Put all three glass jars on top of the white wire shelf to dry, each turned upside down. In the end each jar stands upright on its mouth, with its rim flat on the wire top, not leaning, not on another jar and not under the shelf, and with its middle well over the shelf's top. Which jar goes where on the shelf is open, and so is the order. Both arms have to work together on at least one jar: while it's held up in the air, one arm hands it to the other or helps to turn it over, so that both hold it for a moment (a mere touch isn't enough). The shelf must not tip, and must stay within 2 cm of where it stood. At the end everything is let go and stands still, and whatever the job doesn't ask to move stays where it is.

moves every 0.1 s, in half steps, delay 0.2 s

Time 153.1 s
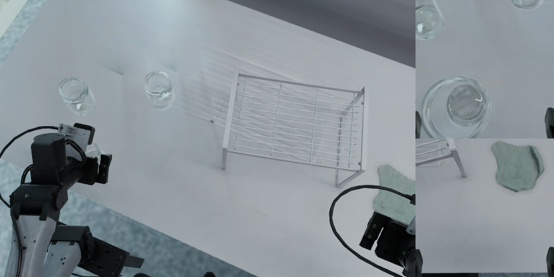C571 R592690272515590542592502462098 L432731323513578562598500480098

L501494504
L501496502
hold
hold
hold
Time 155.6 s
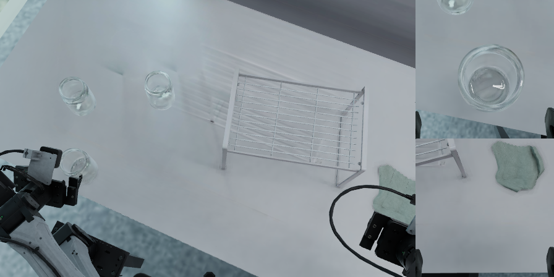C571 R592690272515590542592502462098 L415733311512576564598501480098

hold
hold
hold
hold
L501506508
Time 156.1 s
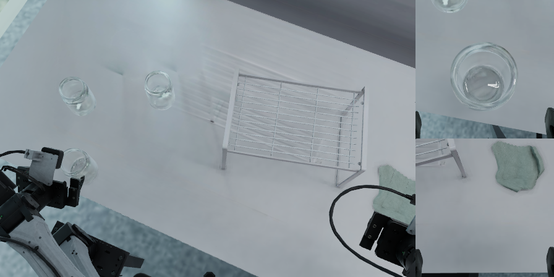C571 R592690272515590542592502462098 L416734311514576563598499479098

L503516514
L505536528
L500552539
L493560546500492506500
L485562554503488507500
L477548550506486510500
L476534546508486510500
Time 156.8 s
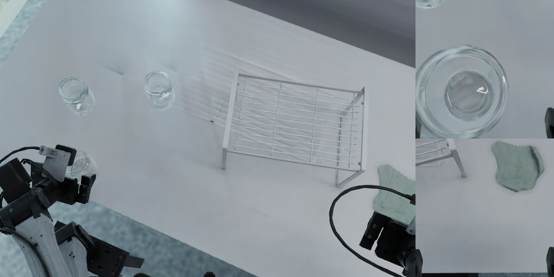C571 R592690272515590542592502462098 L421745316520578560596495474098

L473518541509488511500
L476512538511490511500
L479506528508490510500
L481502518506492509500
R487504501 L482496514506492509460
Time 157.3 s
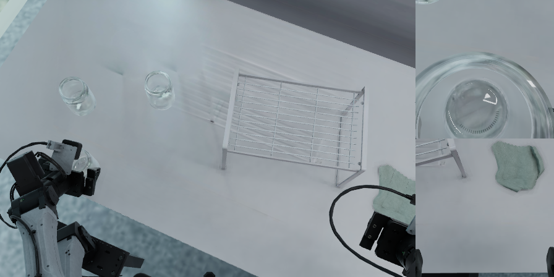C571 R592690272515590542592502462098 L420751321519577561597495476098

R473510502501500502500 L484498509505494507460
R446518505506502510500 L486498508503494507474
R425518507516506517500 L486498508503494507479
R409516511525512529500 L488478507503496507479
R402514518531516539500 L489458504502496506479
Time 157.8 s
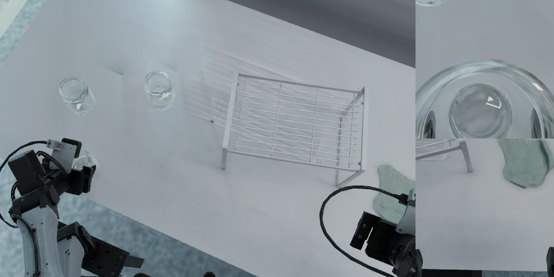C571 R587693272511591541593505463098 L420751322517577562597497478075

R400512525537518548500 L506416504499498498490
R398510530538518552500 L523374508499500492490
R396504536540518555500 L551358514497502471490
R394496541540516555500 L570374508489502451490
R396492546540518557500 L592406498479504433490
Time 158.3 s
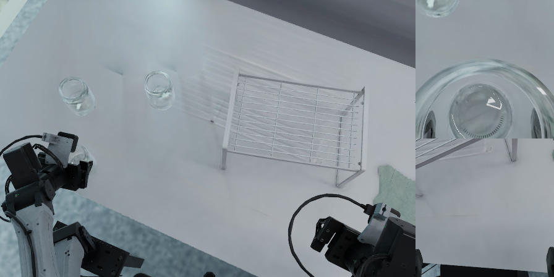C571 R565700273492583555585534461098 L421736324517577562598496478076

R399488549540518557500 L607422493473506422490
R401482553540520557500 L619422495473508418490
R403472559543522558500 L620410499478506418490
R408464565543524558500 L623404504482506417490
R414458569543526558500 L621402505481506415490
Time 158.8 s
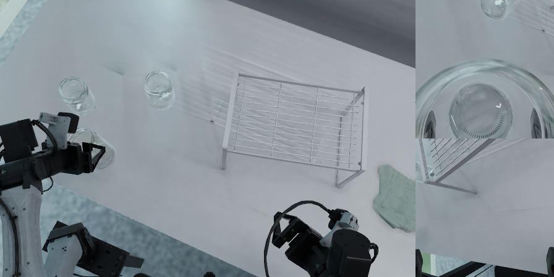C571 R545705276473568568570563465098 L435725325544575550590460480076

R421448577545528559500 L620402508481506415490
R423438581545528559500 L617396513483504414490
R431430586545528559500 L613392517486506417490
R435424589545528559500 L606396516485506420490
R443418590547526559500 L595404511485506426490
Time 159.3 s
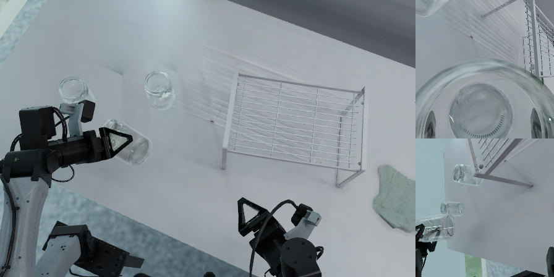C571 R525706285460545580544586474098 L456714326574555539563423489076

R449412587548524560500 L588404510489506429490
R456404593547522559500 L579398509495506433490
R458392594547520557500 L575394509498506436490
R465392590539514544500 L571388510502506441490
R469384584535510533500 L569386511504506447490
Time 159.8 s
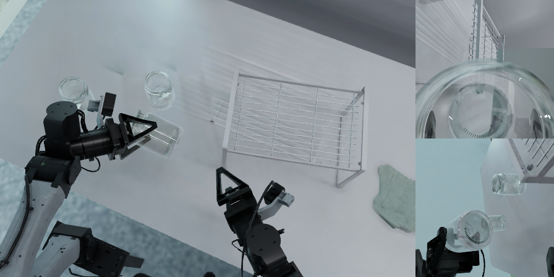C571 R512705301462521590517597484098 L473706328590528534529404503076

R477384565532508526500 L559396513507504458490
R483404550525506520500 L546406514510500470490
R493438526516504513500 L524424512511496480490
R498458516512504508500 L511436511514496486490
R501462508509504507500 L502440510517496489490
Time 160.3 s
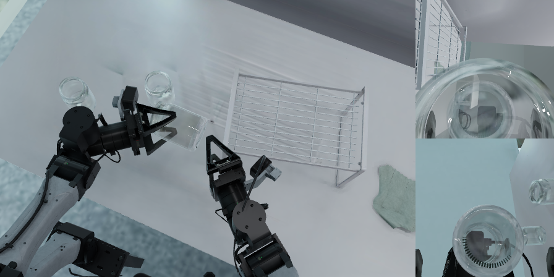C571 R506695315463506593503600495098 L486696329595509529506401510076

R501464508509504507500 L501442508518496491490
R501462508509504507500 L500446506519498493490
R501464508511504506500 L500446506519498493490
R500468506509502507500 L501452504517500493490
R501480504506502504500 L501468502513500495490
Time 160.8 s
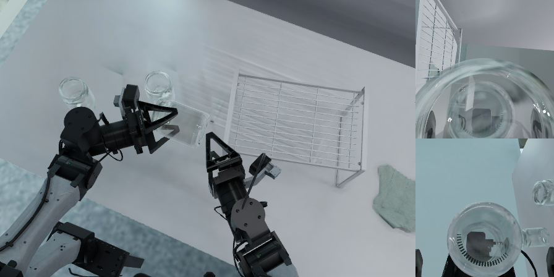C571 R506693316465503593501600497098 L487693330595505531503400508076

R501490502 L500486500506500498490
hold
hold
hold
hold
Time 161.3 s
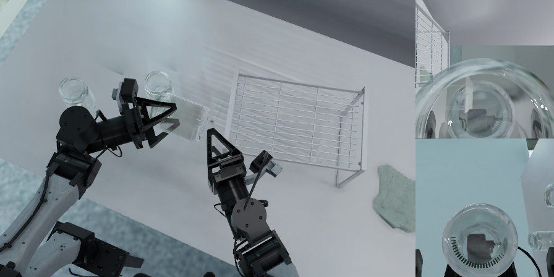C571 R506690317466500594499600500098 L487688331595501531500400503076

R493500509
R487498520
R471496540
R458494551
R454496551
R455500544
R467502531
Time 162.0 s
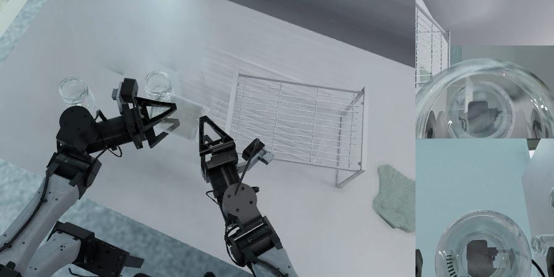C571 R501689324466500594499600500098 L487689331595501531500400503076

R473502524
R486500512
R493500505
hold
R497504499
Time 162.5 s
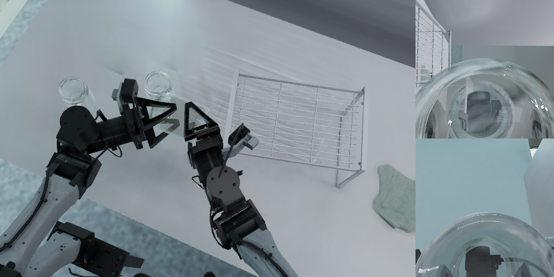C571 R495689330465500594499600500098 L487689331595502531501400504076

R497504499500498500460
R497504499500498500460
R497502499500498500475
R497500497500498500479
R497500499500498500479
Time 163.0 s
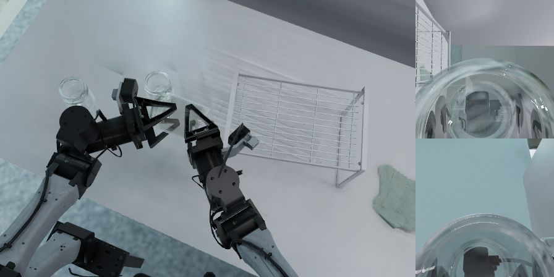C571 R495689330466500594500600500075 L487689331595502531501400503076

R497500499500498500479
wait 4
L497502499500500500524
L497500499500500500524
R515500494 L478502500500500500519
R532494489 L458506504
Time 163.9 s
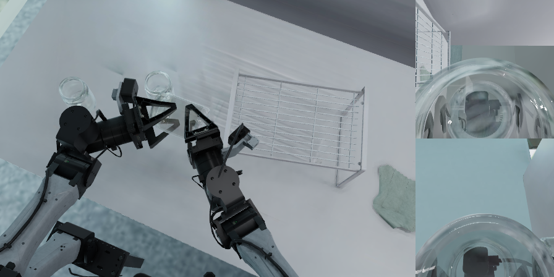C571 R495690330466501594500600499075 L487688330595501531500400503088

R562488499500500489490 L427516527499500507500
R592486508495500478490 L402520550498498512500
R608486521492498458490 L413524552502500521500
R596480519490494448490 L438536538499504530500
R574466518489486442490 L456554524495506536500
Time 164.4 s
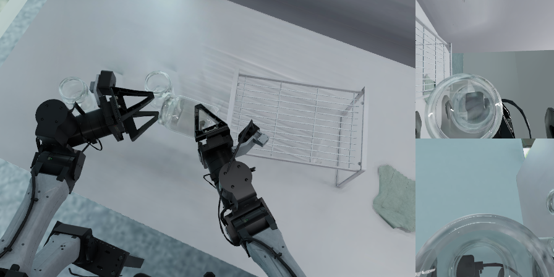C571 R506693333466509594508599493075 L472685338593502538504400497098

R564458515491482439490 L456568520492504540500
R565466517489480435490 L443586525492498549500
R568488520486482432490 L433598527490496556500
R572514525480484430490 L421608528492492566500
R572532525476484430490 L414616526494490571500
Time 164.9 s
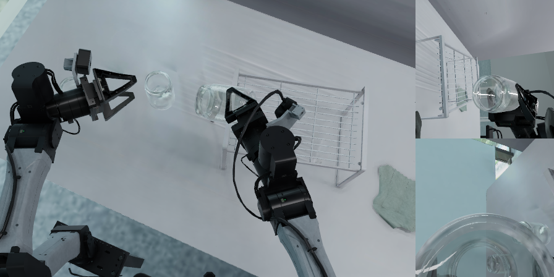C571 R520686339466525591538592489075 L463687346589520540526404490098

R574532522474484431490 L407622520496490575500
R575524521476484430490 L403622517496490577500
R577516521479484431490 L402620518497488579500
R579516520479484431490 L398616520499488578500
R583522518478486429490 L396612520499486578500
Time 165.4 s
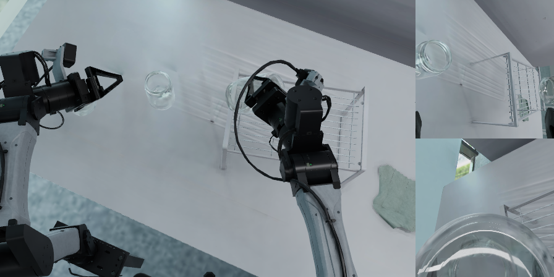C571 R536689348475551582574565483075 L446702354566554551568428488098

R587530519478488429490 L390614521499484578500
R588536516476490430490 L387618520499484578500
R588538514476490430490 L385620519502482579500
R582542512478492435490 L385612519501484573500
R577546510481492443490 L386602518504484568500
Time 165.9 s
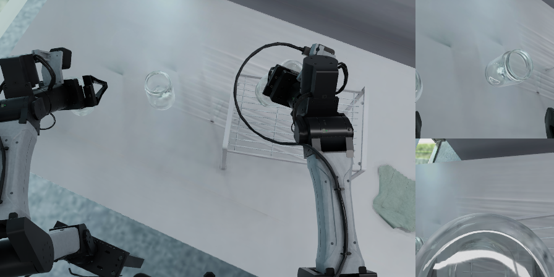C571 R549693356491566575594529485075 L429716360531573561594468491098

R561544501485496458490 L401580516501488549500
R545534499491498471490 L415570513498492533500
R531514496495500483490 L444556505494496517500
R521504498499500487490 L468550496491498510500
R519496499501502493490 L488546487489500504500
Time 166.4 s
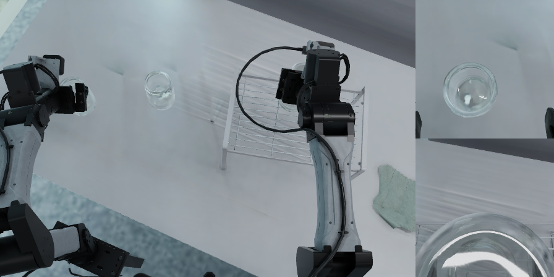C571 R557702358503573568599506489075 L412725364504574568600498497098

R517496500501502493490 L493548483486500502500
R517496500502504495490 L497550482485500500500
R517494500502504495490 L496550480484498498500
R514494498 L497544482486498497500
R512490497 L497528488490498497500
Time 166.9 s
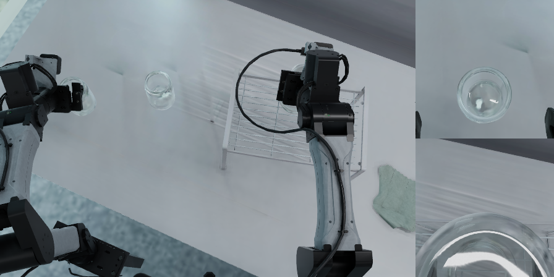C571 R558703358505573568599504489075 L412727364503574567600500496098

R506490498 L499512492495498498500
R501488497 L500504496
R499486498 L500504496
R497486499 L500504496
R497488499
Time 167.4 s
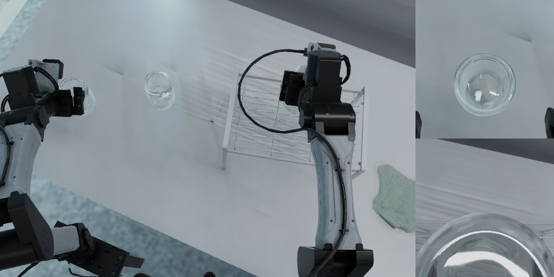C571 R560703358507573568599502488075 L411731363503576564600499497098

R497488499
R497488499
R499488498
R497488499
R497488499
R499490498
R499492498
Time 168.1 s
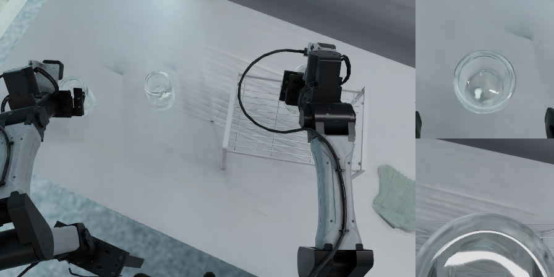C571 R560703358507573568599502488075 L411731363503577564600499497098

R500494500
R498498501
hold
hold
R501510497 L500510504
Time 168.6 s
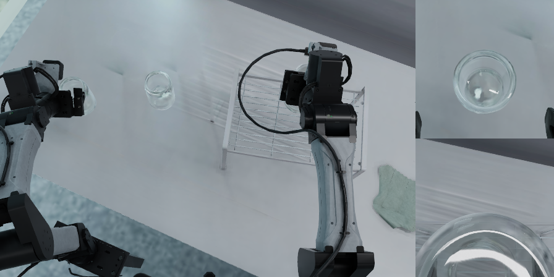C571 R560701358507572569599503488075 L411731362503577564600499497098

R502518495 L502520510
R502530488 L503542523
R503540486 L502558536
R503540492 L502566549
R504534499 L502564558506502504500
R503526503 L504544559510502504500
R503524503 L505528554513502506500
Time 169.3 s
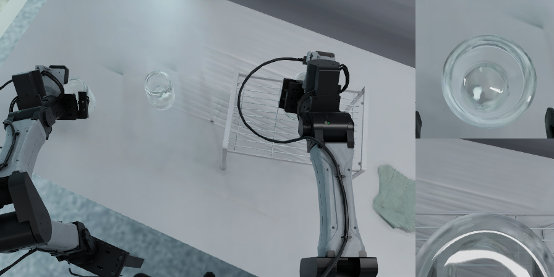C571 R560707355507573568599502488075 L410745366503580559600497498098

R504516500 L505512543512502504500
R504512500 L504508537512502504500
R504508499500500500523 L505504528508502503500
R503508497500500500523 L506498521508502503500
R502512495498500501518 L507494517505502502500
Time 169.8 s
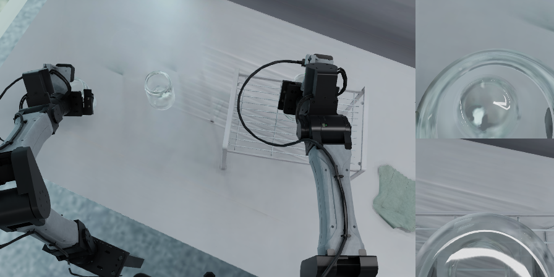C571 R560709356507572569599503488079 L410752371503579562600498498098

R503526492492500501500 L506492515505502502500
R503544492487500501500 L505494513
R503546492486500502500 L505494513
R500542494487498501500 L504494511505502502460
R499530496489498500500 L502494510503500501460
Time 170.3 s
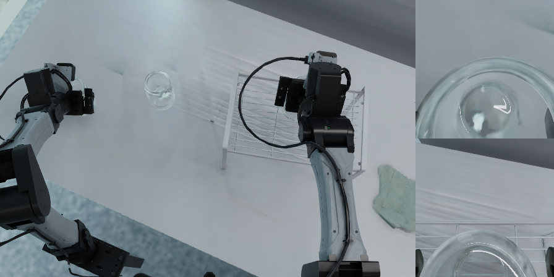C571 R560706356507569572599503487097 L411752372503578562600499497098

R497528497491498499500 L500496506503500501475
R499526498494500500500 L500496504503500501480
R498520501 L500496504503500501480
R498512501 L500496504503500501480
R497492493 L500496504
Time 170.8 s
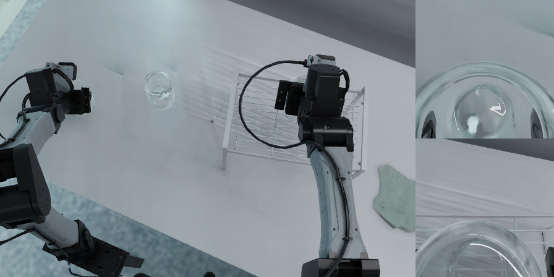C571 R560709355507572569599502487097 L411752373503578563600499497075

R496474480 L500496504
R479458453501500504500 L499476503
R460442428503500507500 L499456503
R448428420510502526500 L514412497500502496490
R437416428522506543500 L529370492501502491490
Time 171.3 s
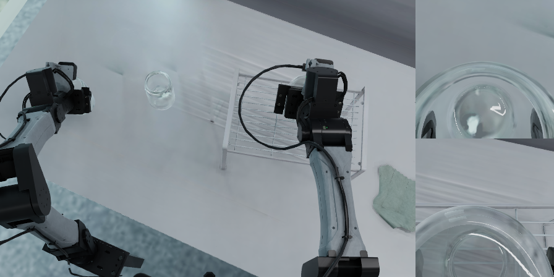C571 R560712352507575566599502487097 L411752373502578563600499497075

R436424444525508557500 L560348482499506470490
R438438458525510563500 L585350470498508451490
R433444469527508567500 L604382454488512434490
R430442472528508570500 L619412437480514424490
R429432473531508572500 L630424432476516419490
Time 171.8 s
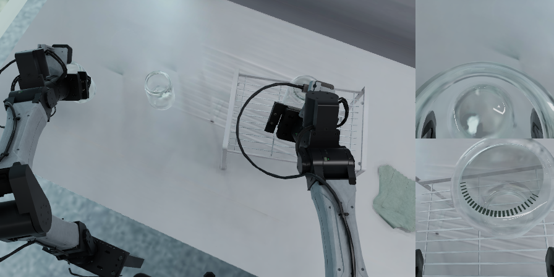C571 R551707338492572569595527483097 L418731374512577563599488495075

R426422478533508571500 L635416433480518418490
R425418479535506570500 L636402436485518415490
R425420481535506572500 L635394439487516415490
R425422481534506573500 L636390441489516414490
R428418482534508573500 L635392439489516414490
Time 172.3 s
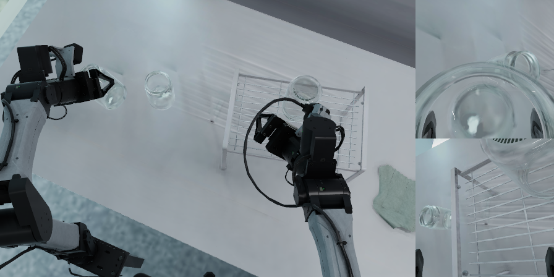C571 R539706330469557576573566480097 L441720364552569549582442495075

R427412484535508572500 L632398438486518413490
R429408485535508572500 L628402438486518413490
R430406487535508572500 L618400446488518416490
R433404490536510574500 L607398450492516421490
R433402495536510574500 L592392456497516428490
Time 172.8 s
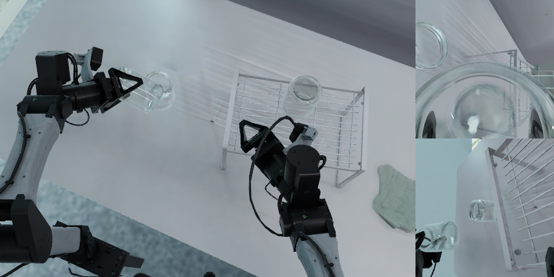C571 R526705325456535583540590483097 L464710356581543540547412500075

R435398498536512574500 L581392461501514433490
R441394524534512557500 L575388461504514440490
R446402548528510543500 L574388459505514448490
R464420555522510528500 L562392462510510461490
R476420548521508520500 L547404468512506471490
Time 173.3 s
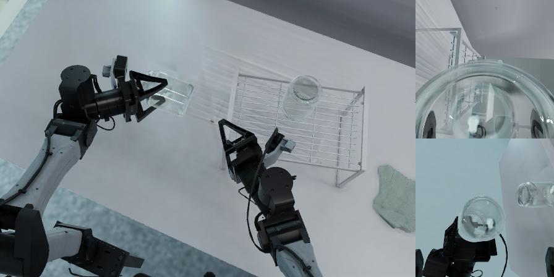C571 R511700327451512586507599491097 L482701350593514533512401508075

R489424526520508513500 L520430481510500483490
R496432512517506510500 L504448488511498489490
R498442505516504508500 L494458491510498492490
R499446503514502507500 L494460490512498493490
R499446503516502507500 L494462490513498495490
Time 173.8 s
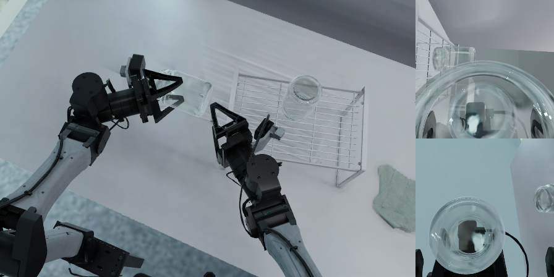C571 R508697333453507588502600493097 L489693347595506530503400509075

R499448503516502507500 L493464488513500495490
R498452501513502506500 L494470490512500497490
R497466499510502504500 L497480493510500498490
R499480498 L500494496
R501490497
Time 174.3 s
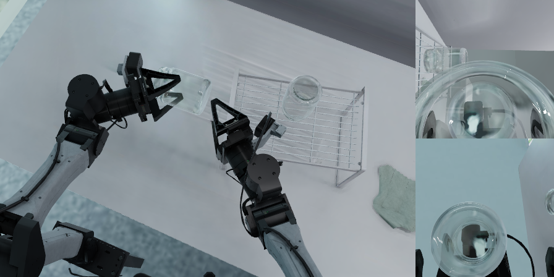C571 R508692333454502589500600498097 L488689346595502531501400504075

R501494497 L500504500
L500504500
L500504500
L500504500
L500504500
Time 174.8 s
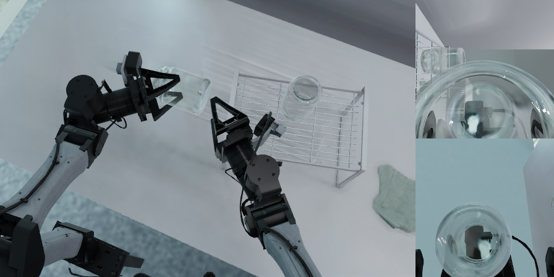C571 R507691333454500589499600500097 L488688346595501531500400502075

L500504500
L500504500
L500504500
L500504500
R500504500 L500504500
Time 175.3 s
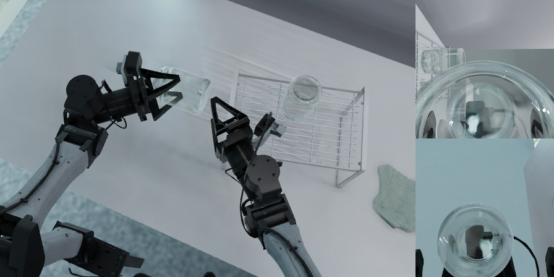C571 R507690333454499589498600500097 L488688346595501531500400502075

R500504500
R500506500
R492502507
R485498517
R467492535
R451494554
R447516562492500497500
R450536559488502496500
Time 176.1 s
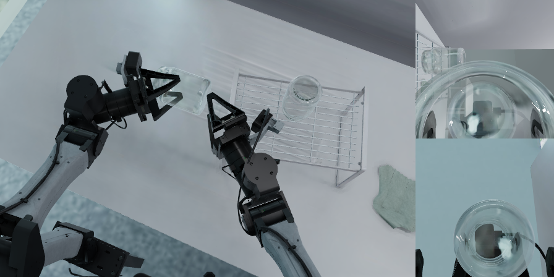C571 R503684336454495588497600504097 L488688346595501531501400502075

R453536543490498496500 L507502491497506499490
R447534530492494497500 L511502485496510500490
R448532515493488499500 L515502479496514500490
R448530504493486499500 L514502477497514499490
R447528498494482500500 L516500476497516499490
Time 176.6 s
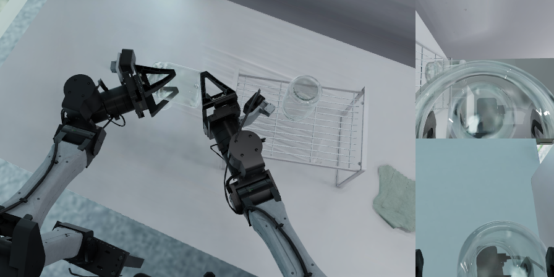C571 R502685345462498592499600502097 L486689350592502538501400502075

R447528498496482500500 L516498476499516498490
R447526498496482500460 L514498477499514498490
R447526496496480500460 L515498479499514498490
R444518495498480501476 L514500481497512499490
R442506491501478504495 L512502482498512501490
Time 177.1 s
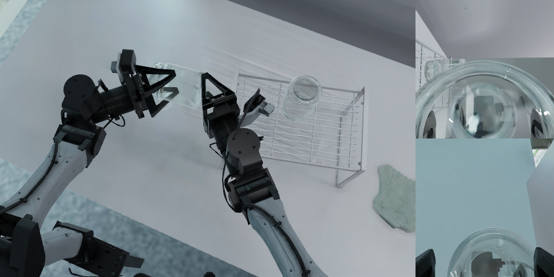C571 R503687346464500593500600500068 L486688349593501537500400502075

R443508493501478504500 L512502482498510501490
R442508491501476502500 L512502482498510501490
R442508491501476502500 L512502482500510500490
R441508492501476504500 L512500482500510500490
R442508491501476504500 L512500482500510500490
R442508491501476502500 L512500482500510500490
R442508491501476504500 L511500485500510500490
R442508491501476502500 L512500482500510500490
R442508491501476502500 L512500482500510500490
R442508491501476504500 L512500482500510500490
R441508492501476502500 L513500484500510500490
R442508491501476502500 L511500485500510500490
R442508491499476503500 L512500482500510500490
R442508491501476504500 L512500482500510500490
R442508491501476502500 L513500484500510500490
R442508491499476503500 L512500482500510500490
R442508491499476503500 L512500482500510500490
R500500500500500500500 L512500482500510500490
L511500485500510500490
L510500483500510500490
R490500497 L509500485500510500490
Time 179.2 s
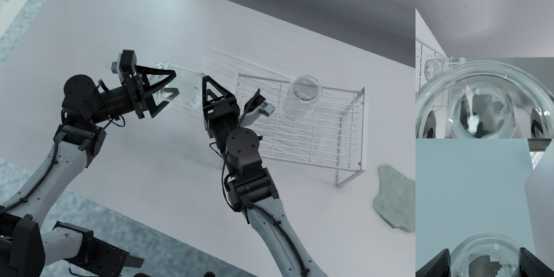C571 R504688346465501594501600499054 L486689349593501536500400503075

R488502496500492500500 L506500489500508500490
R487500494500492500500 L507500491500506500490
R493502492500490500540 L505500491500506500490
R498502486500488500540 L505500491
R503510471498480501525 L504498494
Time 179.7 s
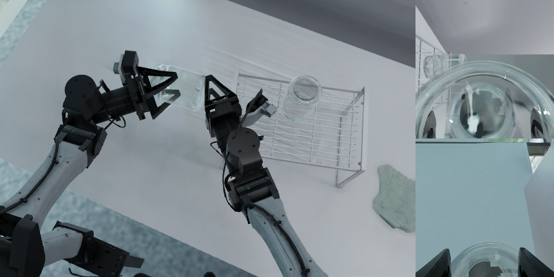C571 R505687347467500595501600500063 L487689348594502534501400503075

R516514455498478501505 L492496516502492499490
R525508445499484503500 L474498543503476501490
R523500443501488502500 L473498550503472501490
R520496458 L476498548503472501490
R518502469502498499500 L483498539503476501490
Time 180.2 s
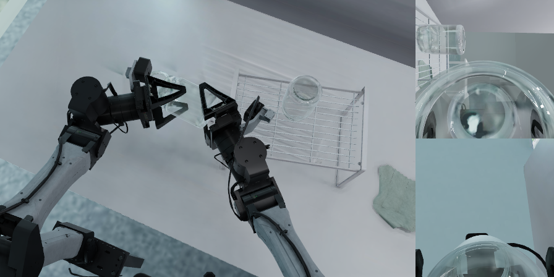C571 R502688338452501588499600498097 L490689341598501520501400504075

R522508485 L490498530503482501490
R526512496497506499500 L492498523502486499490
R527512502497508499500 L495498515502490499490
R527510504497510499500 L497498510502494499490
R527510504499510498500 L500498504
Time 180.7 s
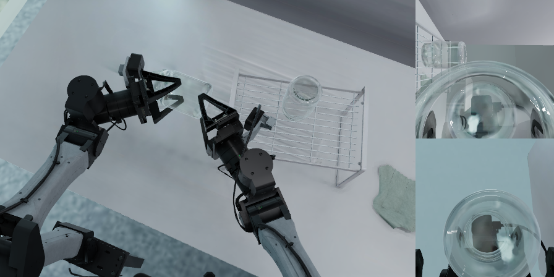C571 R501687334448499585498600500097 L489689345596502529501400504075

R530510505499510498500
R525508503499510498500
R519502505500508500500
R515500505500506500500
R508500503
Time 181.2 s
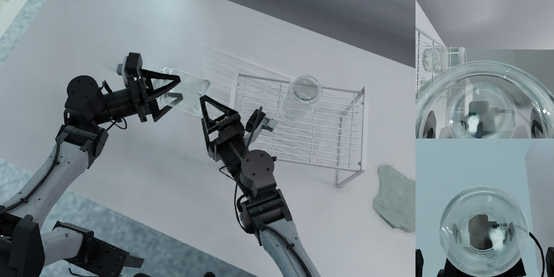C571 R502689333449500586498600499097 L488689346595501531500400503075

R505500502
hold
hold
hold
R495502504
